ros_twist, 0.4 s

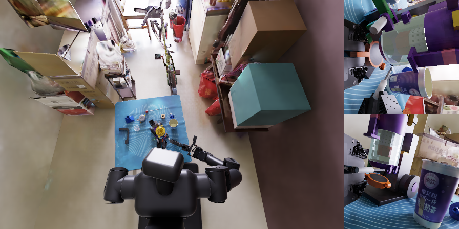R 303 -20 78, 45 89 -9, 19 -20 -96, 10. L 308 60 51, 93 -6 -35, -12 -98 -15, 10. Camera 74 -34 1341, 35 0 -94, -2 -100 -1

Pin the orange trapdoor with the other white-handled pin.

right_twist: {linear: {x: 0.000, y: 0.000, z: 0.000}, angular: {x: 0.00, y: 0.00, z: 0.00}}
right_gripper: {position: 0.000}
left_twist: {linear: {x: 0.017, y: 0.006, z: 0.000}, angular: {x: 0.00, y: 0.00, z: 0.00}}
left_gripper: {position: 0.000}
